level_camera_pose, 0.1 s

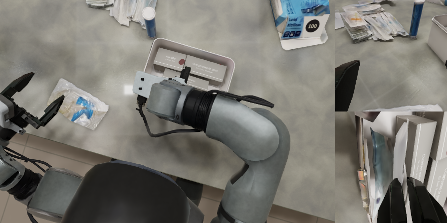R 23 585 98, 9 96 25, 28 -26 92, 6. L -270 523 89, 59 25 77, 80 -3 -60, 82. Camera 695, 0 100 7, 100 0 0
R506646274509596525528474592006 L433631272559525577580497440082

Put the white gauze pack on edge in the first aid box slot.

R505648274509597524528474593000
